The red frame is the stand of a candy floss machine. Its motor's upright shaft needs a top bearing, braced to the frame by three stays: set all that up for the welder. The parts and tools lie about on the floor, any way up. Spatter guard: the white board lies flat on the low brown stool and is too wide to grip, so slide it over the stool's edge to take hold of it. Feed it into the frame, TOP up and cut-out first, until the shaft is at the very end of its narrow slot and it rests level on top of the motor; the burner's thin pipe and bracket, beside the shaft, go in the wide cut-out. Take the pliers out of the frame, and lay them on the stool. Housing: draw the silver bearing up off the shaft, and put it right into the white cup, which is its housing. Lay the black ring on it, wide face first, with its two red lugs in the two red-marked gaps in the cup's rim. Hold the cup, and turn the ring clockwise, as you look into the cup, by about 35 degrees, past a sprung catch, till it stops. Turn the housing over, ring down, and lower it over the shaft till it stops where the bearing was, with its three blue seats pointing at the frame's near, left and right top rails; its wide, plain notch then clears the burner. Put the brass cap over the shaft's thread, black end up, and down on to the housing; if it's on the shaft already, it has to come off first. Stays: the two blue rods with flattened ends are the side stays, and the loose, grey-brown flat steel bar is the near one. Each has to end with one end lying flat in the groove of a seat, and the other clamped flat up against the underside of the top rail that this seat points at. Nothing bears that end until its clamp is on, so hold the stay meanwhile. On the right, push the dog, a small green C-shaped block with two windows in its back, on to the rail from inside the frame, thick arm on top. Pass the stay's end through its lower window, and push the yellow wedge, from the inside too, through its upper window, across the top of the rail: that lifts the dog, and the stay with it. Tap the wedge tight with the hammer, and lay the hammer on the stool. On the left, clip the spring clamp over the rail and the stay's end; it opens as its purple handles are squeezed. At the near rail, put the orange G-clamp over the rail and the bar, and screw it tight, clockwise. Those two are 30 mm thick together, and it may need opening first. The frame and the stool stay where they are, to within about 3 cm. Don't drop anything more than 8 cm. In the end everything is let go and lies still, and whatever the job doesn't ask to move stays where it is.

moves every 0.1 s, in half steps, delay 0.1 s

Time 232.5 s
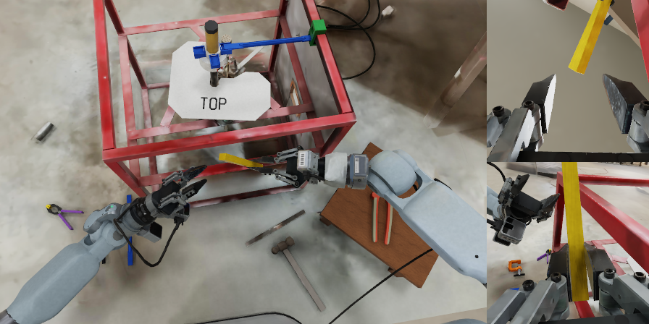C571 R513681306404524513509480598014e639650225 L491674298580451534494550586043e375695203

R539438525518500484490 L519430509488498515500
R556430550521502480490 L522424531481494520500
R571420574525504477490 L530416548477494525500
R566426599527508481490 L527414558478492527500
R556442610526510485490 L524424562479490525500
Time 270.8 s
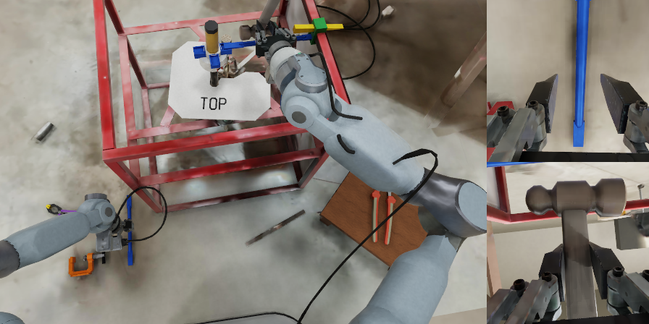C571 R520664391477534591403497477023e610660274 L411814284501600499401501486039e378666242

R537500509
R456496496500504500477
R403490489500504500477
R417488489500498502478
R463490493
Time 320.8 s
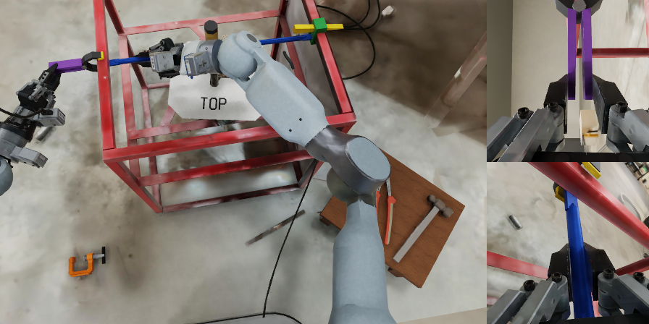C571 R439688379411539524487429569013e566664294 L396684369534501594501600499022e365639219

L500502498500500500525
L498502498500500500507
hold
hold
L492502481
L488502468
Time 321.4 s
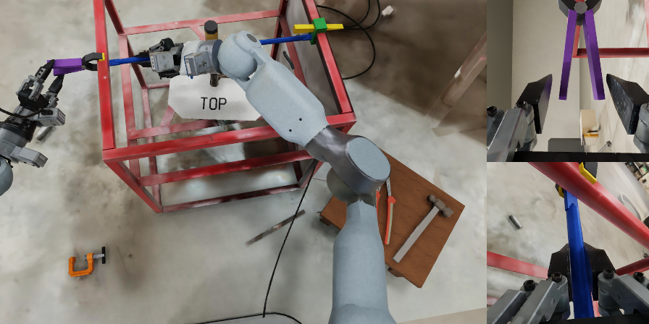C571 R439688379411539524487429569013e566664294 L396684368534501594500600499049e365639218

L488502468
L495500473
L497500477
L496502481
L498502486
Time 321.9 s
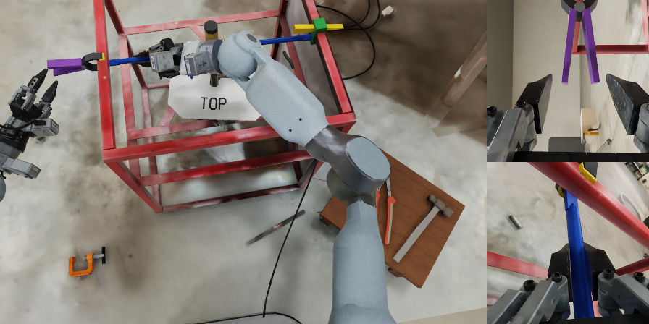C571 R439688379411539524487429569013e566664294 L393684362534500594501600500049e363640212

L496502485
L496502483
L496502485
L499502492
L501502496
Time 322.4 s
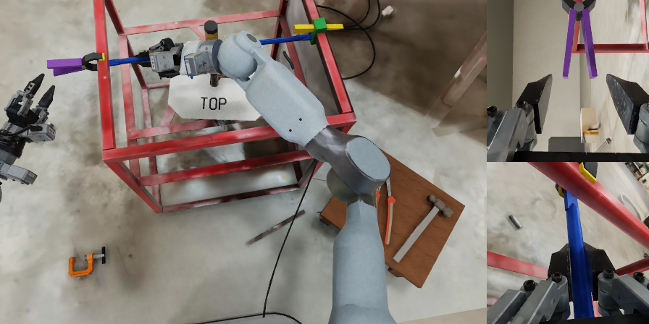C571 R439688379411539524487429569013e566664294 L392684359534500594501600500049e363640208

L502504498
L502504498
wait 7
R502500500500500500520
R502500500500500500520
R515492496500500500517
R529486492500502500506
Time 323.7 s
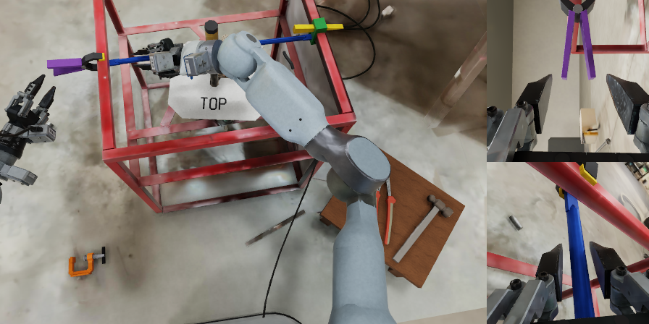C571 R439688379411539523487429569028e567664294 L392684359534500594501600499049e363640208

R532470486
R521458477
R514448470
R516444472
R510464483
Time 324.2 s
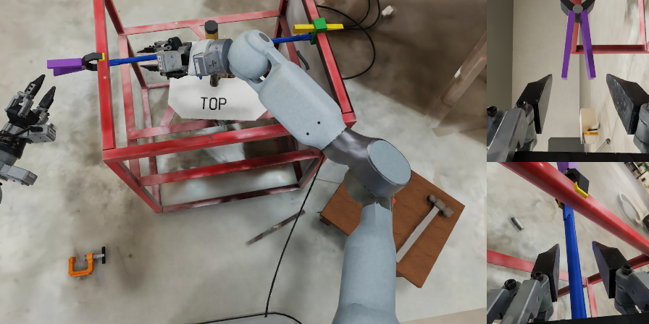C571 R445680374411539524488429570032e575663293 L392684359534501594501600499049e363640208

R503486494
hold
hold
hold
L496516483497502506540
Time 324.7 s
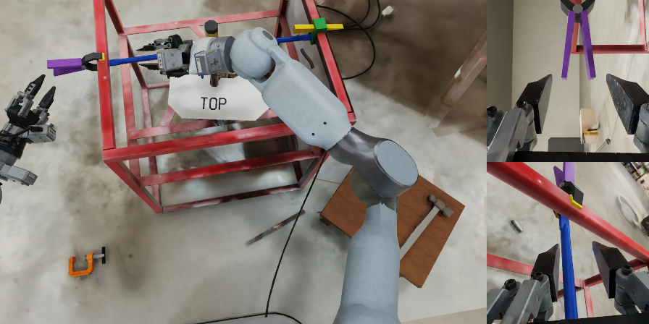C571 R446677372411538524488429569032e577661292 L392684359534501594501600499049e362640207

L494532469494504511540
L489554448490508517540
L491568432487510523522
L482582421485510526510
L487586414484512528500
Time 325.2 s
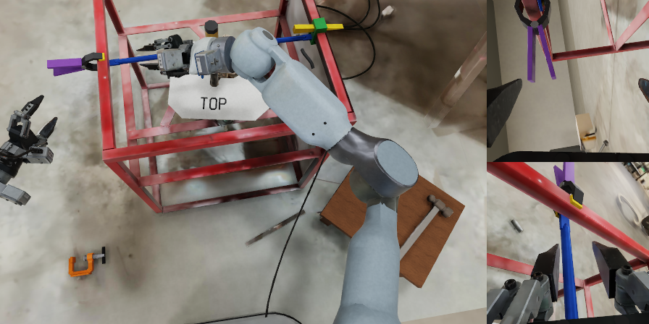C571 R446677372411539524488429569032e577661292 L391698346539514591484598491100e362643198

L485586411484512530500
L485586411482510530500
L485584411482510530500
L487584410484512528500
L487582412484514528500
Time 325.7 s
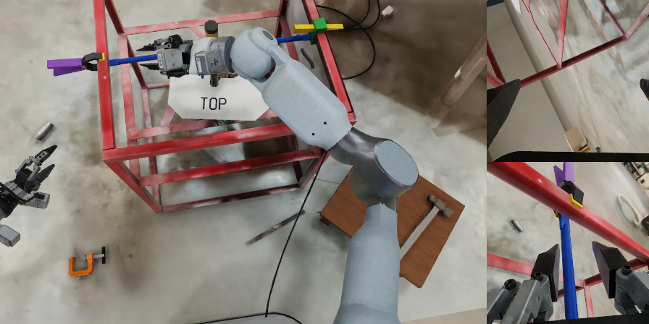C571 R446677372411539524488429569032e577661292 L387722322541541582455587479101e362650180

L487582410484512530500
L485584409484512530500
L490584408482512530500
L488584408482512530500
L490584406482514530500
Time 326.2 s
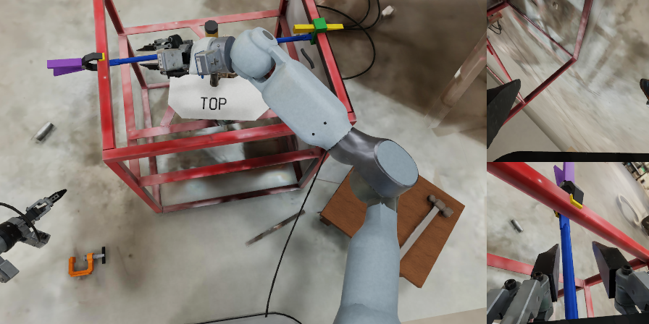C571 R446677372411539524488429569032e577661292 L382745298534564569429565474101e366655166

L486588403480514530500e510486473
L488586404480512530500e507480479
L487586401480512532500
L489584400480514530500
L489584398480514530500
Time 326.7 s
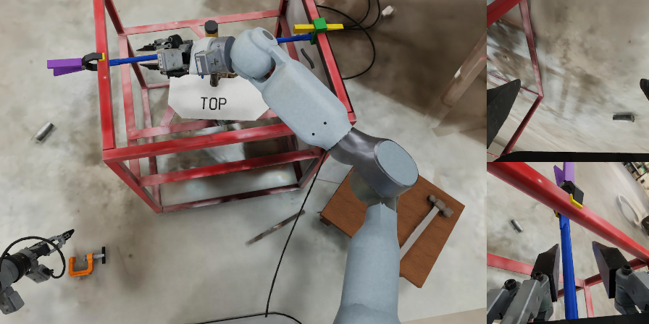C571 R446677372411539524488429569032e577661292 L378768274519583552410537475101e368653160

L487588396480514530500
L491582400483514526500
L492576406483514526500
L496558425485510520500e488484529
L499544443488508513500e488486531
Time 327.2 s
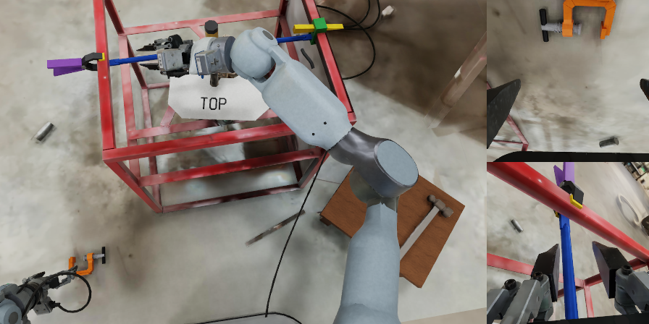C571 R446677372411539524488429569032e577661292 L373787250501593538402508483101e368651160

L497530461491506509500
L498522471493504507500
L498510486
L501504492
hold
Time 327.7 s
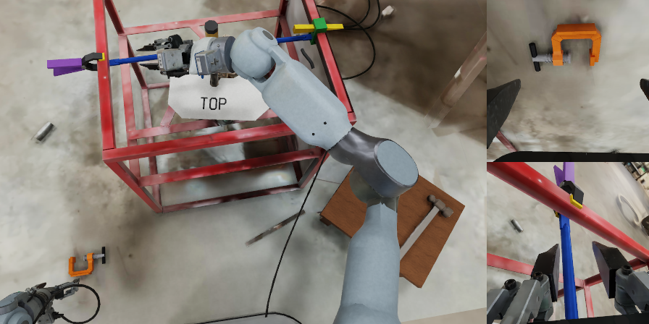C571 R446677372411539524488429569032e577661292 L372793243496594533401501487101e366649165

hold
hold
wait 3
L497520508
L496542514
L490572517498498502500
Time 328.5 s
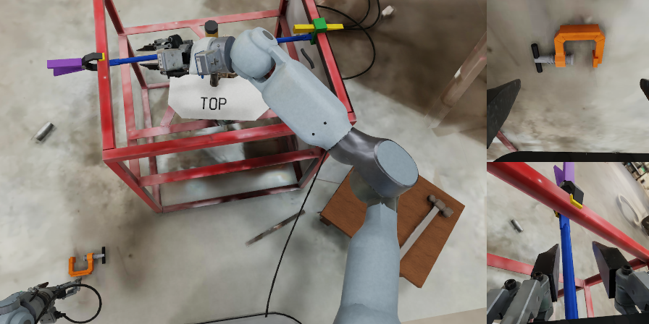C571 R446677372411539524488429569032e577661292 L373795244497594533401501487101e365649171

L486594518498496502500
L483580510
L485562494494502503500
L488538496
L493522509
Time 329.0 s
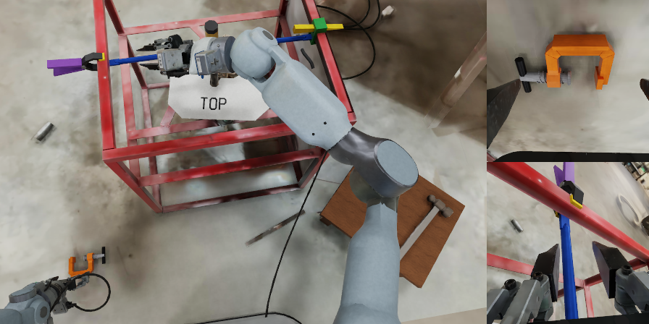C571 R446677372411539524488429569032e577661292 L372812248496595532401501484101e362652206

L493510505
L496504503
L496502501
L498500504
L498500504
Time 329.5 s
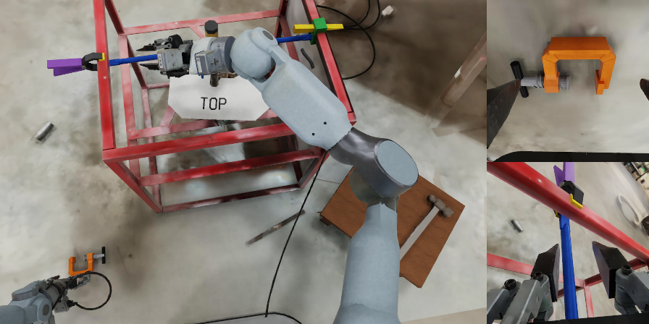C571 R446677372411539524488429569032e577661292 L371815249496595532401501485101e363654210

L498500504
L498500504
L496500503
L496500503
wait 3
L499510506
L499522510
L498538514
L494548515
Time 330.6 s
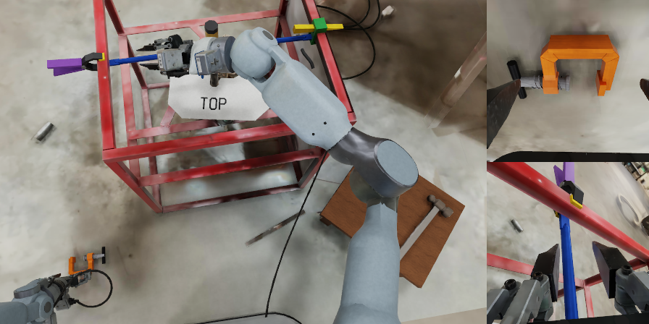C571 R446677372411539524488429569032e577661292 L371818251496595532401501484101e364657213

L494546515
L492540513
L493532509
L493526507
L496514503
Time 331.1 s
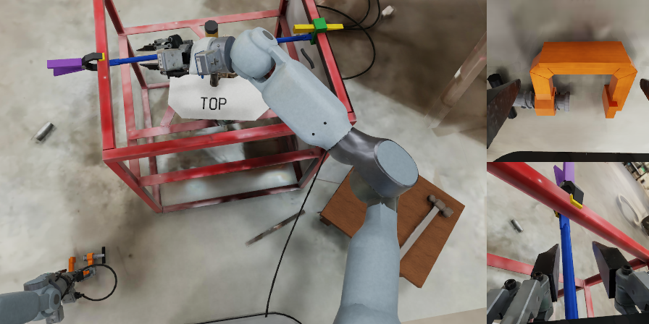C571 R446677372411539524488429569032e577661292 L371828254496595532401501484101e367665222

L498504502
hold
hold
L498500500502500502460
L498500500502500502460
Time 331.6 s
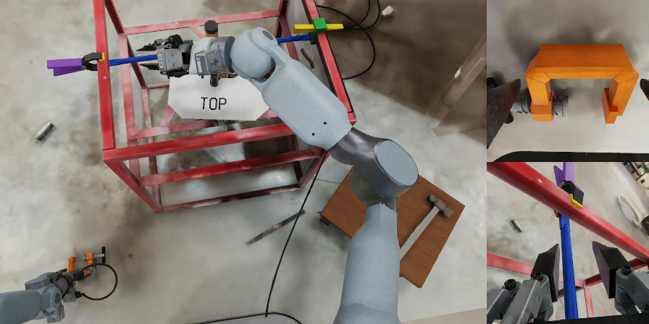C571 R446677372411539524488429569032e577661292 L370829255496595532401501484101e368667222

L502502496500500500460
L502502498498500500460
L502502498498500500460
L504502499498502500460
L504476497
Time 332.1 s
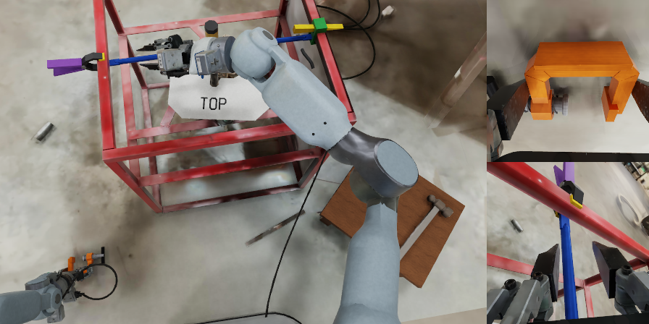C571 R446677372411539524488429569032e577661292 L370829255495594533401500484082e368667222

L504452497
L502438500
L506436503
L505460505
L506486503
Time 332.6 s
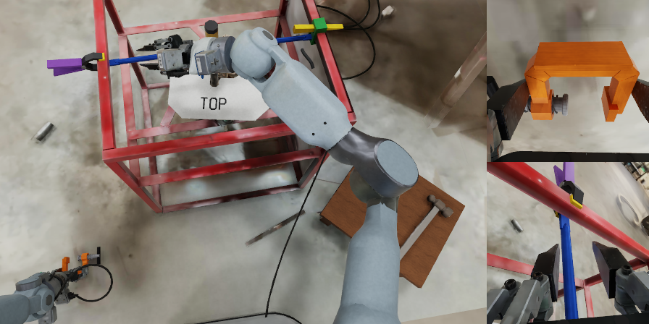C571 R446677372411539524488429569032e577661292 L369818254495595532401499485082e364657215

L504498501
hold
hold
hold
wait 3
R499492478498496502512
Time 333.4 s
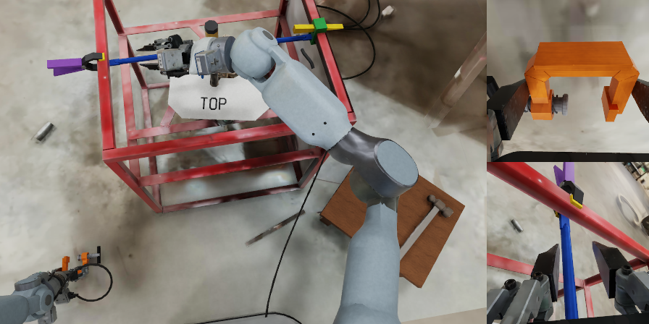C571 R446677372411539524488429569032e578661292 L370817255495595532401500485082e364656214

R498484455494492501512
R498470421491486505509
R497462397491484507500
R506458378489484507500
R511460364487486506500
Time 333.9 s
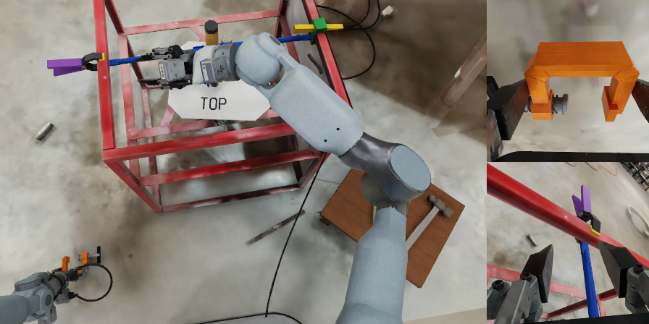C571 R447671356408537514484434573043e585662289 L370816255495595532401500485082e364656214

R524462364487490506500
R532468363487492504500
R542480364486496500500
R546488365484500498500
R553512370483502492500
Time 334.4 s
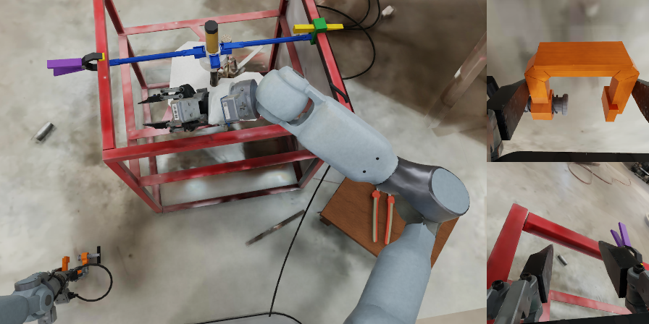C571 R456665324407536505482444581043e602663280 L370816255495595532401500485082e364656214

R557532374483504490500
R561556389484506486500
R563574399484504484500
R563590419482504482500
R563604434482506480500
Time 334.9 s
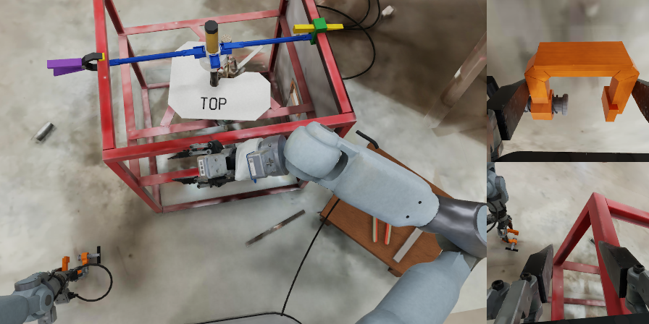C571 R472677298412548504482460590043e620663264 L370816255495595532401500485082e364656214

R561614449482504480500
R561620462484502480500
R564624474487500478500e525488463
R563622478486498480500e518488470
R564620488488498482500
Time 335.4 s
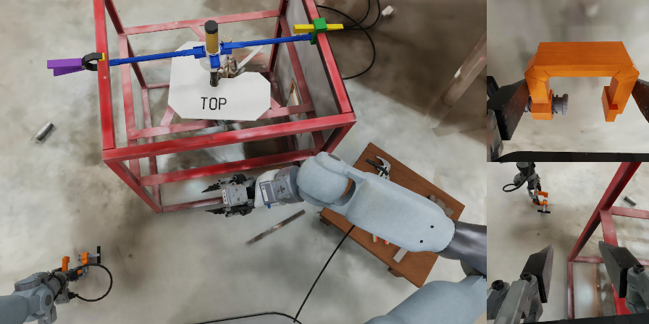C571 R488706288423563499478475594043e628662252 L370816255495595532401500485082e364656214

R567622497488498482500
R567626497488496482500
R567624499490496485500
R568624501492496485500
R568626501492494485500
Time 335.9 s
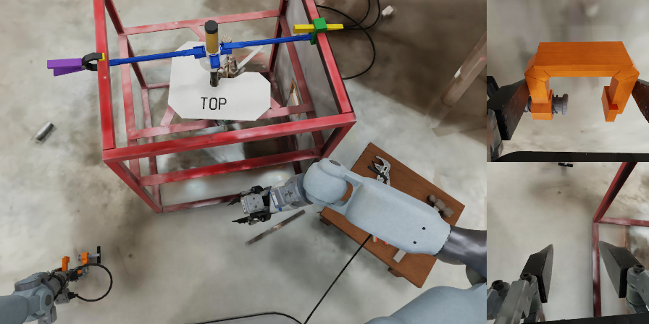C571 R505736288433574490471486595043e630663248 L370816255495595532401500485082e364656214

R568626503492494487500
R566624503493492489500
R568624503495492489500
R568626503495492489500
R568626503495492489500
